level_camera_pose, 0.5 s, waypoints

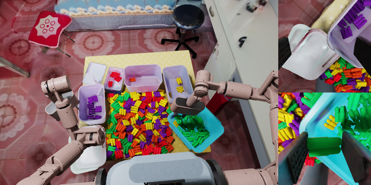R 215 1110 402, -13 99 2, 98 13 -14, 42. L -386 1069 395, 2 100 1, 68 -2 73, 82. Camera 1297, -1 90 44, 100 1 0
R554777350487599502598513486042 L404767349502600501568498573082

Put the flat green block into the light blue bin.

R584810331500600493600500496031
